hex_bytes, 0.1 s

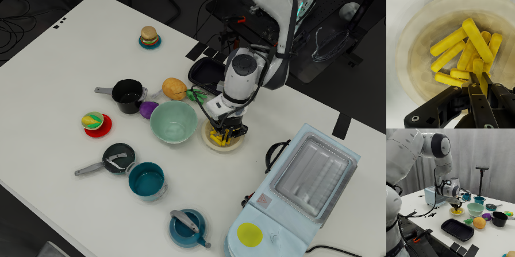R 123 950 461, -6 99 -16, 94 0 -34, 10. Camera 981, 1 89 46, 100 -1 0

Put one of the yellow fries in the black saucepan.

8047FC7E0800800800FF0
